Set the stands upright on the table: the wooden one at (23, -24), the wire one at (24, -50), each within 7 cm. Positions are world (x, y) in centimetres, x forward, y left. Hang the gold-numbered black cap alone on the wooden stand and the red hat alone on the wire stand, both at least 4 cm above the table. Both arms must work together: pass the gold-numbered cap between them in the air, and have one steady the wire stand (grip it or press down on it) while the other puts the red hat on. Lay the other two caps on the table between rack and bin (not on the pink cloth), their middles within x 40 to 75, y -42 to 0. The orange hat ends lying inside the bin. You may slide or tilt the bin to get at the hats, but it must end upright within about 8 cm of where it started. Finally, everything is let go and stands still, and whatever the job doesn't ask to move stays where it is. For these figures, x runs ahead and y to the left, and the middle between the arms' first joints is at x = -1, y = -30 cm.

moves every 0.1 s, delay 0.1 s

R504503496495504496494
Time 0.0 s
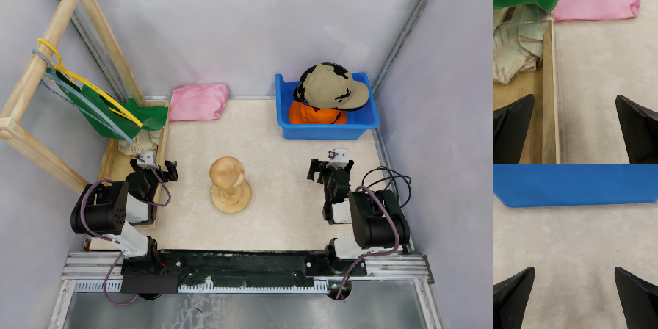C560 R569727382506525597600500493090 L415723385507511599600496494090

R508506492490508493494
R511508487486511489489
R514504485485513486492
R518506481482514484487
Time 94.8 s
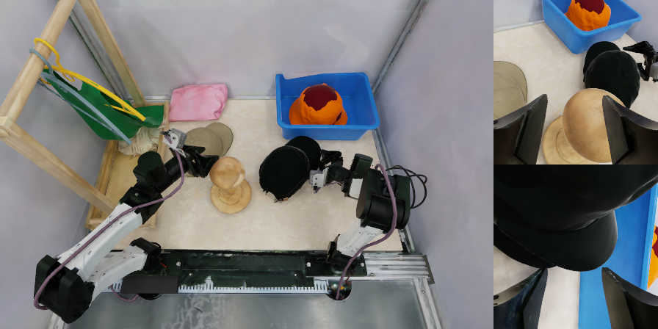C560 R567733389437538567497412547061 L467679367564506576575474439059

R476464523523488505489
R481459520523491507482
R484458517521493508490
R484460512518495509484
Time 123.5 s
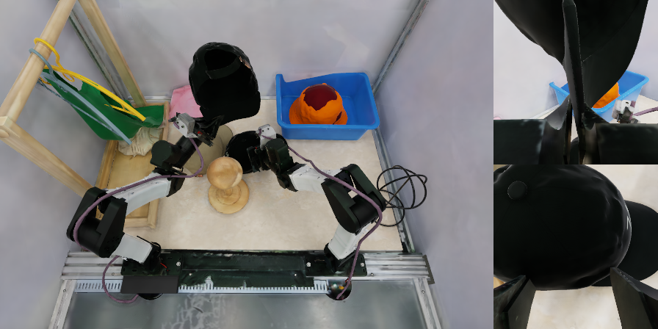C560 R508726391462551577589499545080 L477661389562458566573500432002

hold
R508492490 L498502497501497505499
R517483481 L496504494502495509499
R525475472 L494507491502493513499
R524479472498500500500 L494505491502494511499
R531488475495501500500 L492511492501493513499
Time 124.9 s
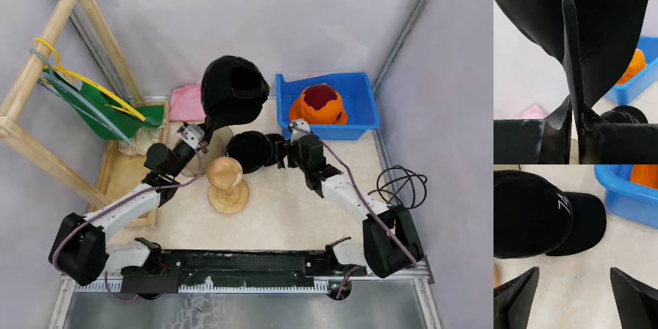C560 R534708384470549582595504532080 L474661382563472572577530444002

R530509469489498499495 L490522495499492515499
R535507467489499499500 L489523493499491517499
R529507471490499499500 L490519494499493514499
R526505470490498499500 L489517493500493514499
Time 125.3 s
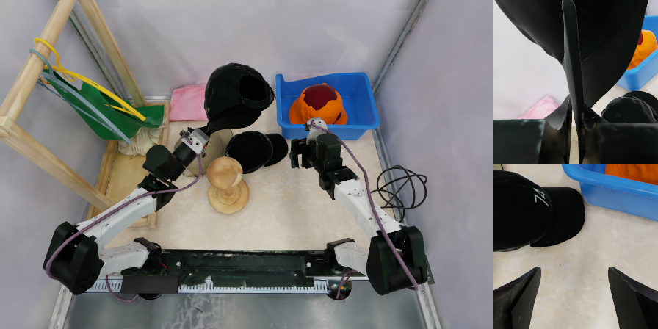C560 R545704381475550583597506525076 L472663380562478575576541449002

R525504469490497499500 L488519494499492515499
R531498468491499499500 L488521492499491517499
R525495473493498500500 L490519493499493514499
R521491472494498500494 L489518494499493515499
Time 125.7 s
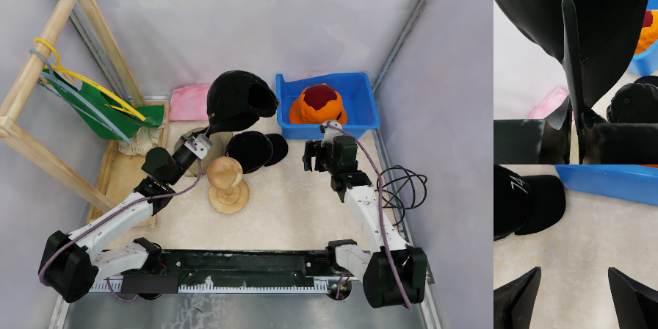C560 R556702376480554582598507519076 L470665377560484578573551454002

R519493470493497500494 L487519494500492516499
R525492466493499500500 L487520493500492517499
R519493470494498500500 L489516493500493514499
R516492468494498500500 L488516494500493514499
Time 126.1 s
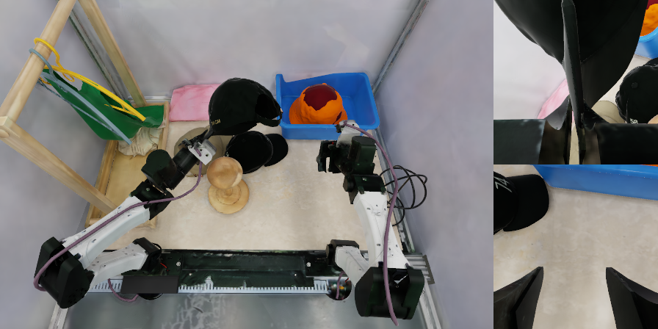C560 R566697371486555582599506513070 L467666375558491581567561459002

R514494466493497500500 L487517494500493515499
R519492462493499500500 L487518492500492517499
R515494467494499500500 L489515493500494514499
R511494465493498500493 L488515493500493514499
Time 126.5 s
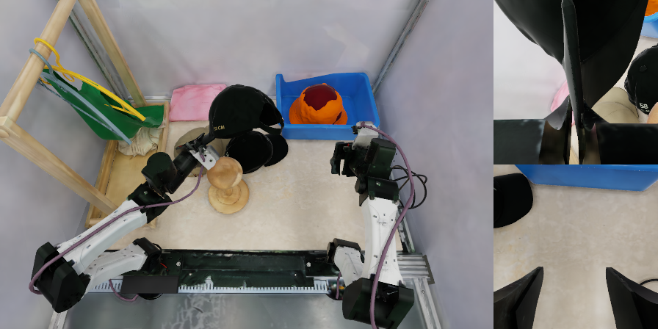C560 R576691365493556583600504505070 L465668373555496584561571463002

R509495463492498500493 L487516494500493515499
R513492459492499500495 L486516493500492517499
R508494465493499501500 L488514494500494514499
R505495464493498501500 L487513494500494514499
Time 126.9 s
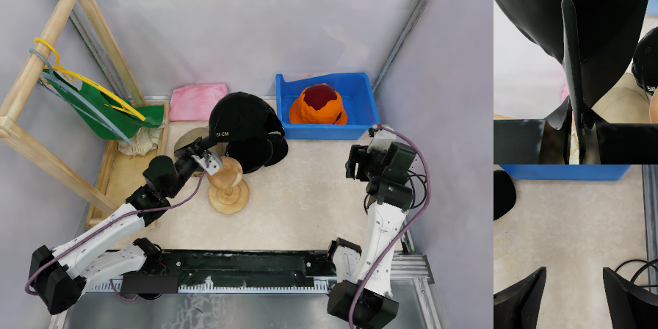C560 R584685357501558582600501497064 L463670371551502586552579467002

R504497463491498502500 L486513494501493515499
R508494459491500502500 L486513493501493517499
R504496466492499502500 L489511494501494514499
R502500468491498503492 L487512495501494514499
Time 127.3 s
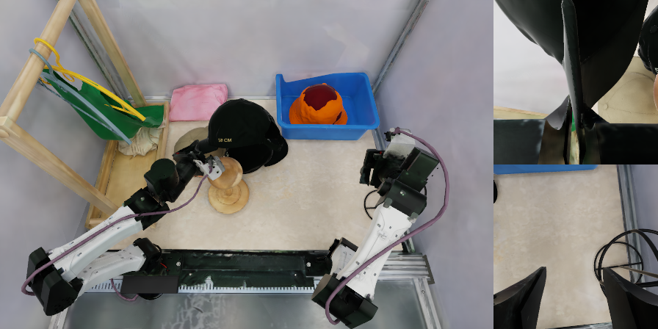C560 R592680348511560579599497488064 L461671369547507588542586470002

R504503468489498504492 L487512494501494515499
R511500464488501505494 L486512493501494516499
R506501471490500505500 L488511494501495513499
R505506475490497507500 L487512494501494514499
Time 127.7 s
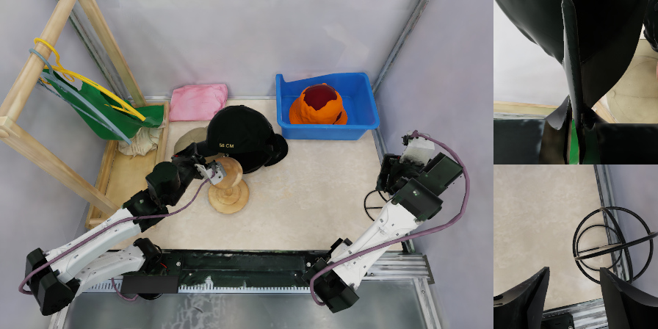C560 R601676339520565573598493479057 L458672367542511590531591474002

R506511476490496508500 L487513494501494515499
R514509474490498509500 L486515492501493517499
R508507480493497508500 L488513494500494514499
R507511484493495509493 L487519492500494514499
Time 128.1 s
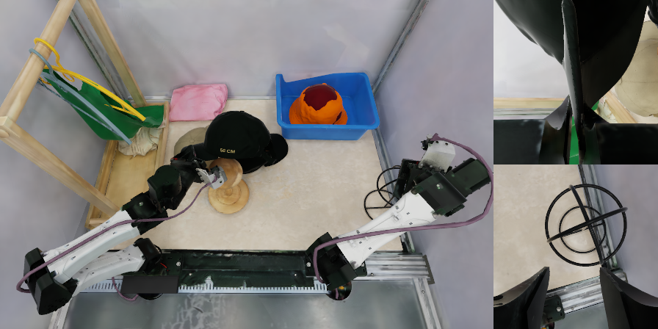C560 R611676332524572565596492473057 L456673365538515592520595477002

R509515485493494510493 L486523489500494514499
R515513482493496510495 L485528485501494515499
R510511485496496510500 L487524488501495512499
R496509493498495509500 L488530487500495508499
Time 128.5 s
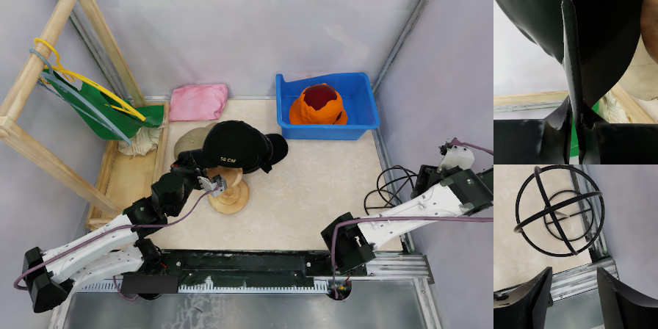C560 R621679327522579557596494472050 L454678362533518592508597478002

R483505498500494507500 L489535485500495504499
R479501501502494506500 L491535485500496502499
R480501501502495506500 L492535483501497499499
R480501501502495506500 L492529486502496496499
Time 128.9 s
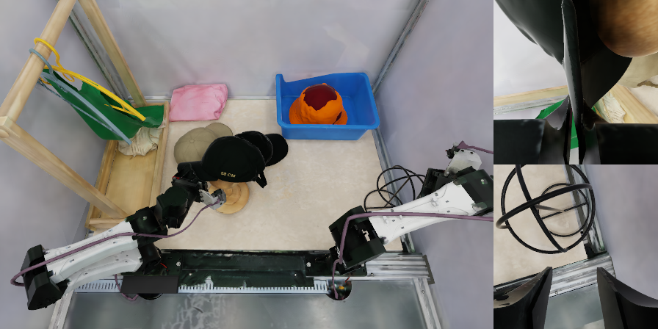C560 R624680325520581555596495472050 L453689357531522592499597477002

R480501501502496506500 L492525487502495494499
R481501501503496506500 L494523488502496494499
R485500502503497505500 L493518491502495493499
R489500502502498504500 L493516492502495493499
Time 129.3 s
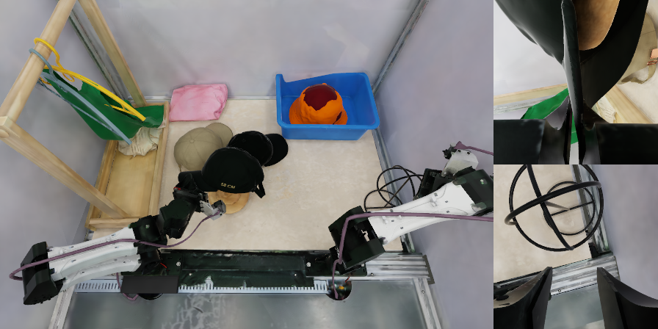C560 R621680325517581556597497475050 L452696353532522592497597477002

R494501501 L493512495501495494499
R498502500 L494510496501495494499
L494510496501495494499
R502501500 L494512496501496495499
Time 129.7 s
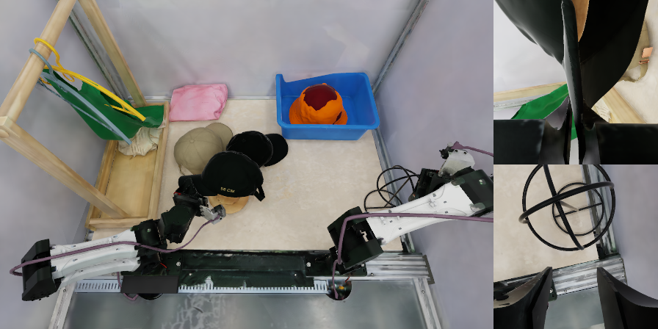C560 R618680326513580558597501477050 L452700350531521593499598478002

R502501499 L494513495500496495499
R502501499 L494513496500496496499
R502501499 L495513495500497496499
R502501500 L495512496499497497499
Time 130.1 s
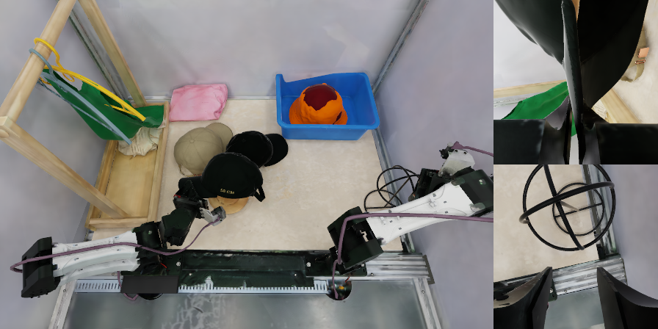C560 R618680326513580558597501477050 L451701349530519593501598480002

R502501500 L495511498499497498499
R502501500 L496510498499498498499
R502501500 L496510499
R502501500 L496510499
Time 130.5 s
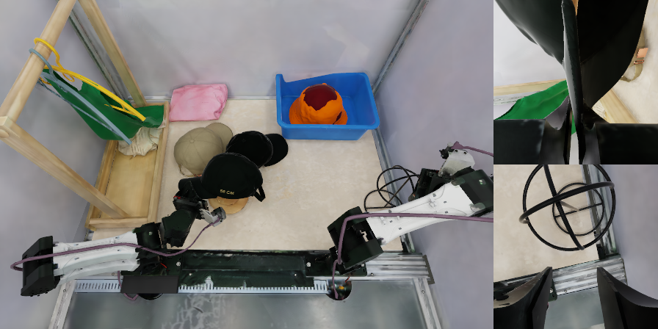C560 R618680326513580558597501477050 L451702349530518594502598480002

R502501500 L496510499
R502501500 L496509499
R502501500 L497507499
R502501500 L497506499
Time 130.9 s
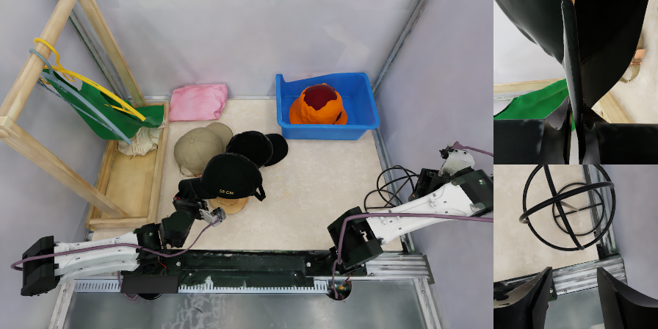C560 R618680326513580558597501477050 L451703349530518594506598480002

R502501500 L497505500
L498504500499499503499
L498503500499499503499
L498503500499500503499
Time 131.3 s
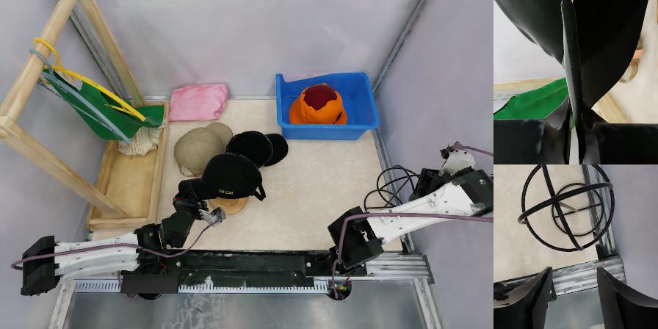C560 R618680326513580558597501477050 L451703349530517594507598480002

L498502500
L498502500
L499503500499500503499
L499502500
L499502500
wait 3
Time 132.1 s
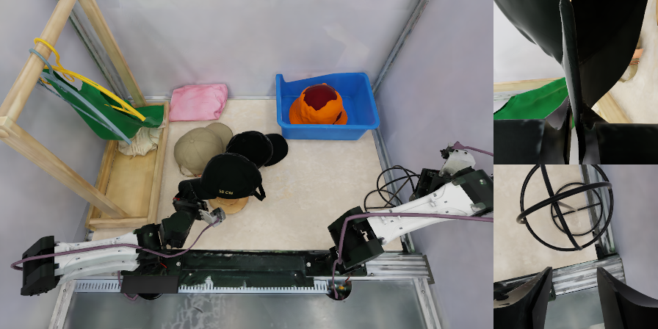C560 R619680326514581558597500477050 L450704348530518594506598479002

hold
R500508505500496500500 L500500500500500501529
R501516511500492500500 L500500500500500501529
R503523515500488500493 L500498500500500500524
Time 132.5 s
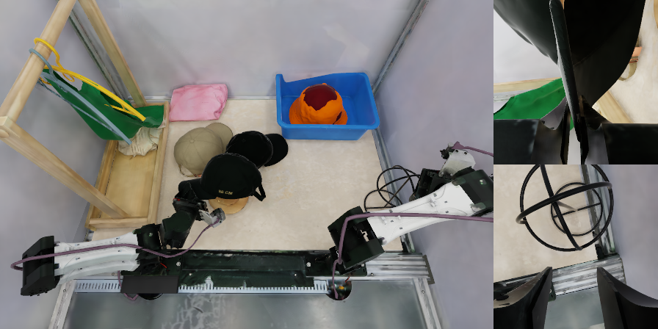C560 R619681326513581558597501477050 L450705348529520594503598478016

R504524519501485499493 L503493501502500496500
R506523521501483497491 L492492499502493495500
R506522523502482497500 L481492496502486495500
R504513519503486497500 L471491494503480495507
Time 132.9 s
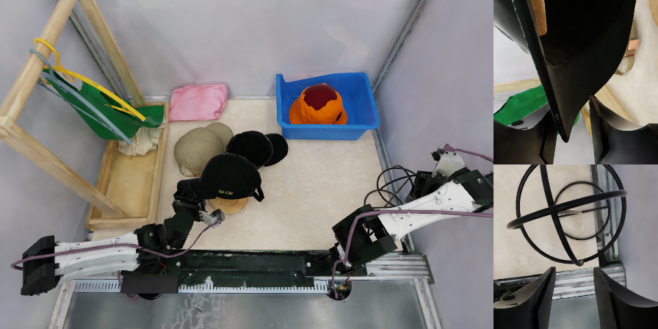C560 R619689329505582557599503487041 L448706348526521594501597478030

R503505513504490497500 L465492492502477495507
R500499508504493497500 L463491493502476495509
R498497507504494498500 L465492493502477495500
R497497506504495499500 L470493494502480495500
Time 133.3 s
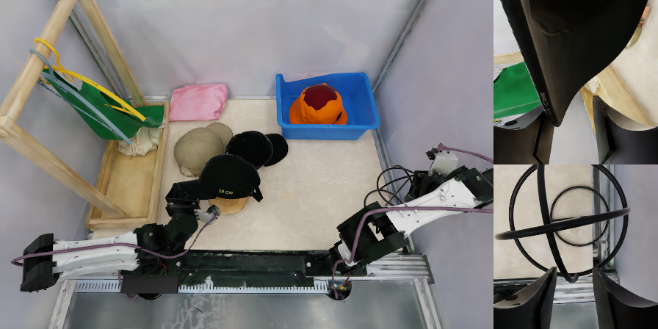C560 R621693332502582557600502493040 L441706347510521597504598478037

R496497506504496499500 L479495495502486496500
R497497505503496499500 L483496496502488496500
R497498503502498499500 L486495496503490496500
R498498502 L488493497503490495500
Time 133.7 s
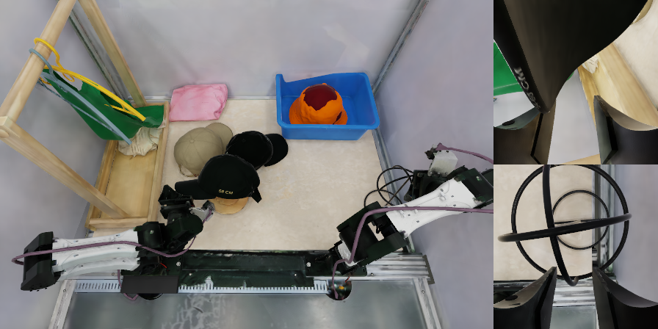C560 R621692333501581559600501496040 L433706345494521598508598479040

R498498501 L489492497503491495500
R499498500 L489492497503491495500
L488492497503491495500
L489493498503492496500
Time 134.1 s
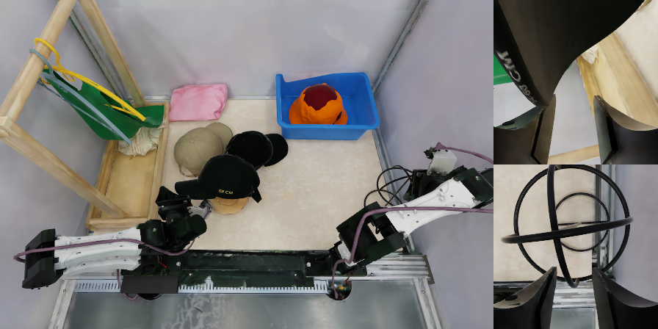C560 R621692333501580559600501498040 L430706344487521597509597480040

L491493499503493496500
L494492500504495496500
L497492500504496496500
L499491501504497496500
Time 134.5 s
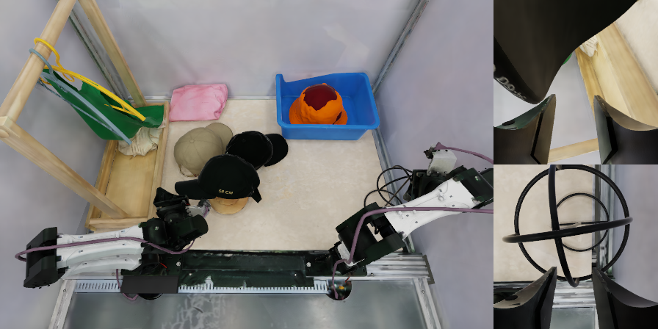C560 R620692333501580560600500498040 L428706343483522596510597480040

L499491501504497496500
L500491501503498497500
L500492501503498497500
L499495501502499498500
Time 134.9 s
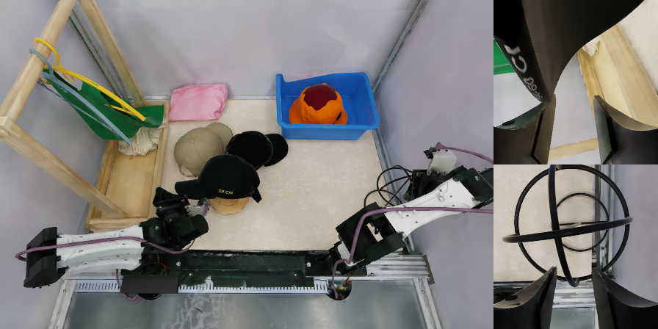C560 R620692333501580560600500498040 L428705343482520596512598482040

L499498500
hold
hold
hold
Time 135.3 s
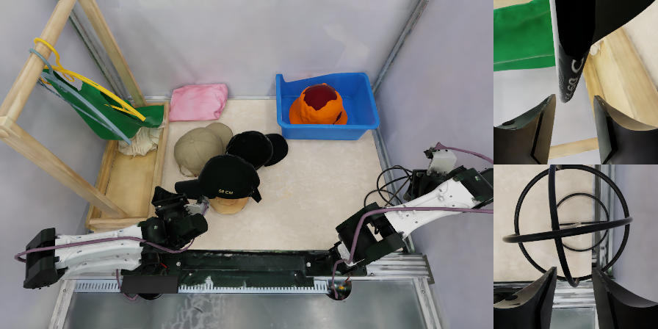C560 R620692333501580560600500498040 L428704344481519596514598483040

hold
R500500500500500500460
R500500500500500500460
R500500500500500500474
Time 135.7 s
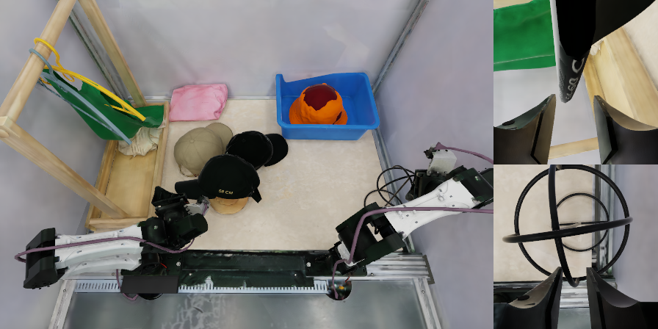C560 R621691333502580560600499498016 L428704344481519596514598483040

R496500498499500503495
R497499498499500502495
R498499499499500502495
R498499499
R498499499
R498498499
R498499499
R498499499
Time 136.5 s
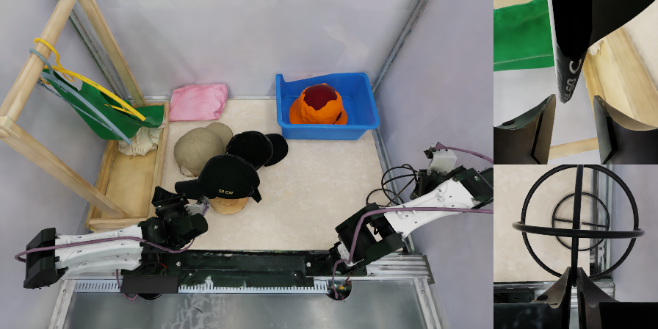C560 R621691333502580560600499498006 L428704344481519596514598483040

R498499499
hold
hold
hold
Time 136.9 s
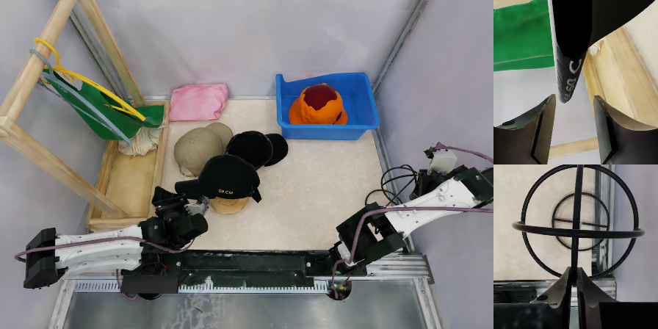C560 R620691333501581559600500498006 L428704344481519596514598483040

hold
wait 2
R498490503501502500495
R495481504501503500495
R493473507501504499495
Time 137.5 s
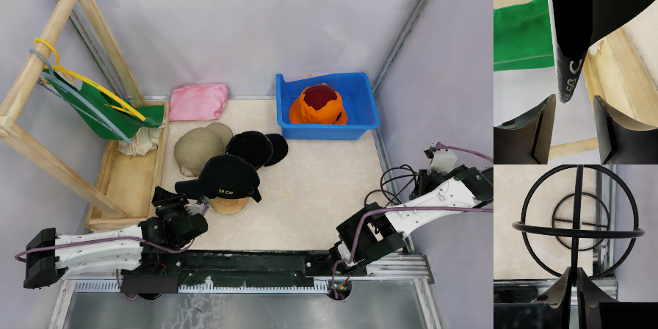C560 R620691333500581559600502497006 L428704344481519596514598483040

R493468508501505498495
R495477506501504498495
R497486502501504499495
R500494499501503499495
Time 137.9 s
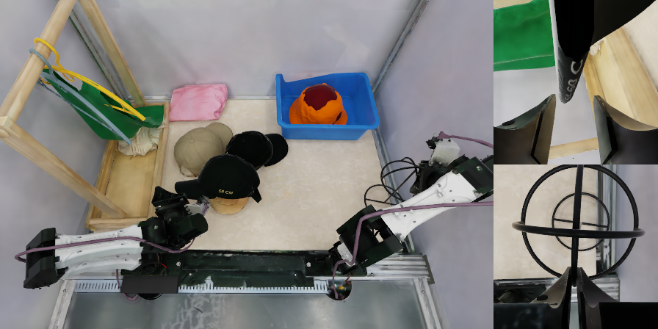C560 R617683335502581559600502495006 L428704344481519596514598483040

R501496499501502498495
R503495500501501497495
R504495501502501496495
R504495501502501496495
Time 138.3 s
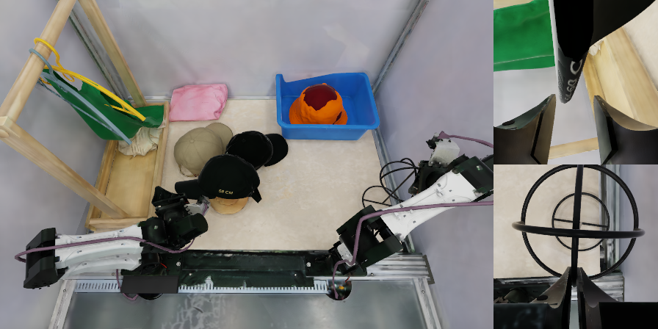C560 R616683335501582558600504493006 L428704344481519596514598483040

R504495502502501496495
R504495502502501496495
R504497502501500497495
R504499502
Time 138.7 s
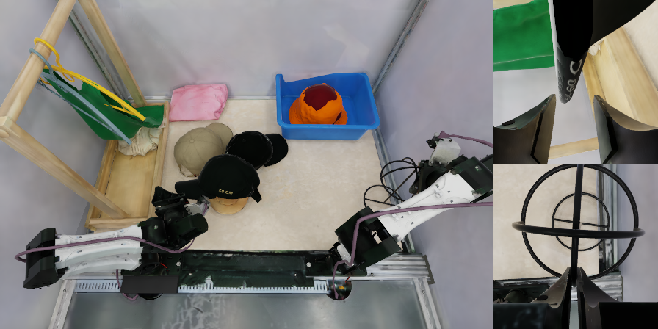C560 R617682335503581559600502492006 L428704344481519596514598483040

R503500501
hold
hold
hold
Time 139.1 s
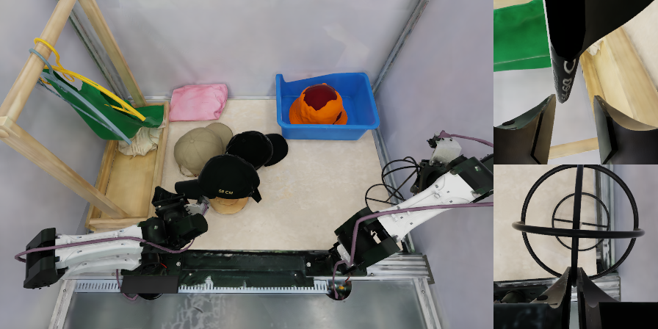C560 R617682335504581559600501492006 L428704344482519596514598483040

R489501510500497500495
R477501520500494500495
R472501524500493499495
R466502524500493500495
R466504522500495500495
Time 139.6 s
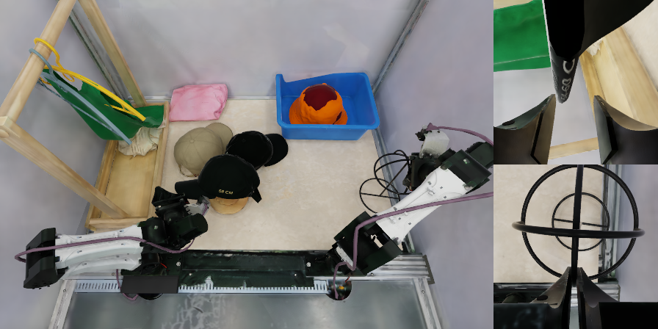C560 R611681341501580559600499501006 L428704344482519596514598483040

R471505519499496501495
R469506520499496501495
R468506519499496501495
R470506516499497500495
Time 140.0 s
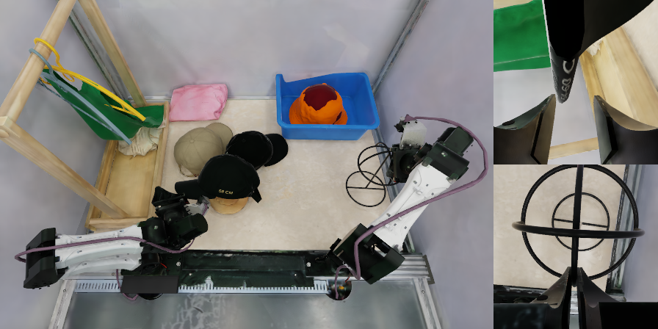C560 R601681348495580559599498510006 L428704344482519596514598483040

R466505514499497500495
R466504513499498499495
R470504511500498499495
R467504510500498499495
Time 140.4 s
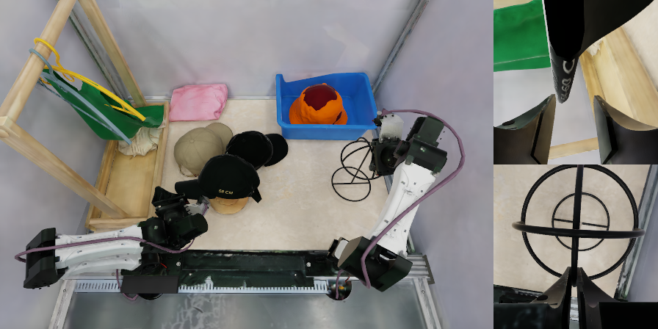C560 R589681353490581558598498519006 L428704344482519596514598483040

R467505509500499499495
R469505509500499498495
R466504508500498499495
R467504508500499498495
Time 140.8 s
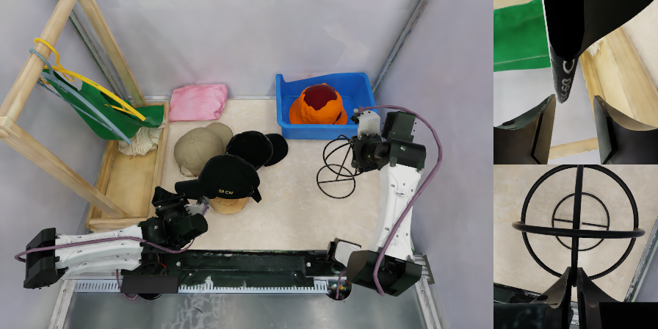C560 R576682356486581556596498527006 L428704344482519596514598483040

R471504507500499498495
R467504505501498498495
R467504503501498498495
R470504502501499498495
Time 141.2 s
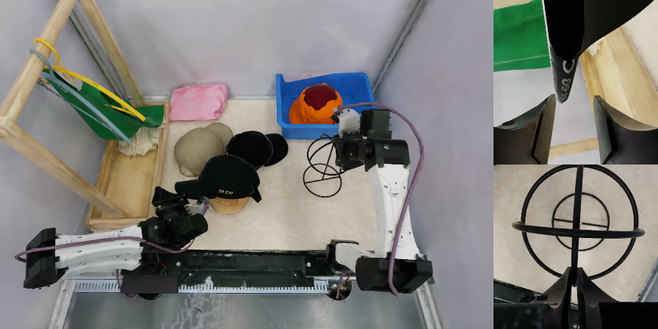C560 R566682357482582555594498534006 L428704344482519596514598483040

R467503499501498498495
R467503498502498498495
R471503498502498497495
R471505498502498498495
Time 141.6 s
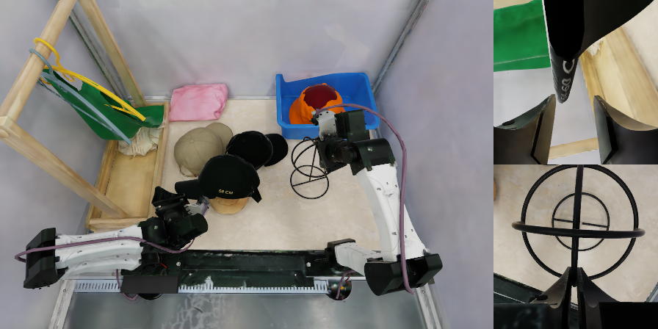C560 R552682356478582552590497543006 L428704344482519596514598483040

R476507499502500498495
R479509501502500498495
R485508503502501498495
R493512505502503498495
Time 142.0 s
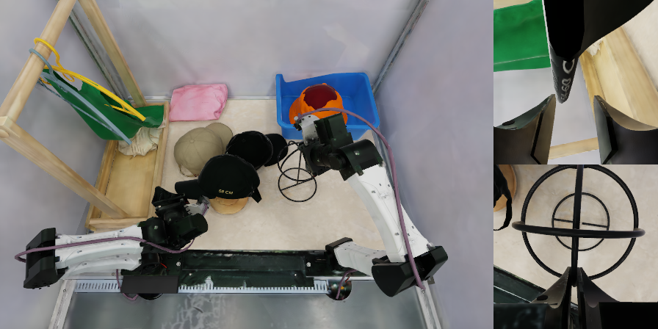C560 R542683353474582550587497549006 L428704344482519596514598483040

R499516507502504497495
R501519507502504497495
R501515506502503498495
R501511506503503499495
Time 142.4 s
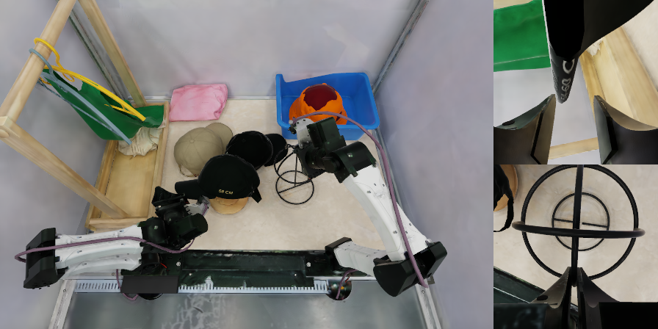C560 R540686353475583549587497549006 L428704344482519596514598483040

R502509507504503499495
R502510506504503499495
R503510505504502499495
R503508505504502499495
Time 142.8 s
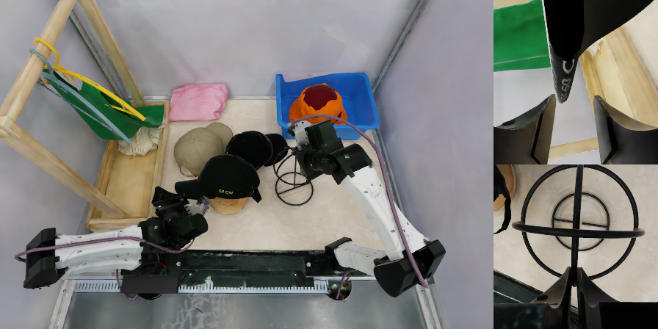C560 R540690353475584549587497549006 L428704344482519596514598483040

R503505505504502499495
R503502505504502499495
R503501505504502499495
R503502504503502499495
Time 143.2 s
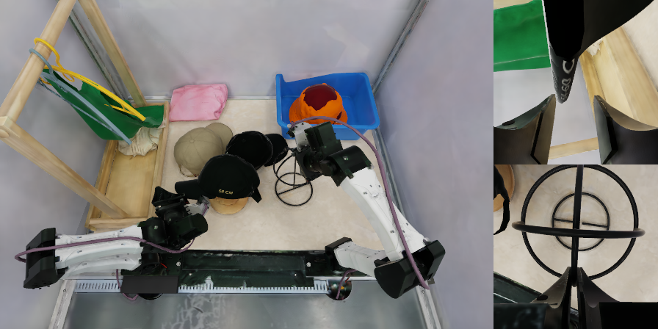C560 R540691353475583550587497549006 L428704344482519596514598483040

R503501504503502499495
R502501503
R501500502
hold
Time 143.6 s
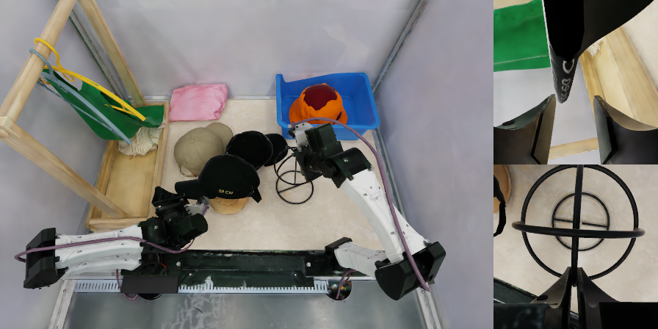C560 R540691354476582552588495548006 L428704344482519596514598483040

hold
hold
hold
R500500499499500500540
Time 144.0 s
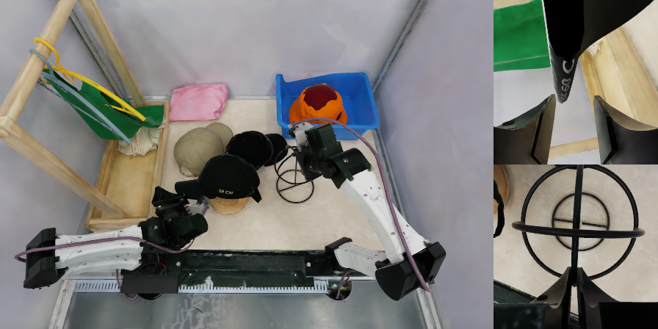C560 R541691355477582553588494547006 L428704344482519596514598483040

R500500499499500500540
R500501499499500500534
R501503497
R501503497497500499500
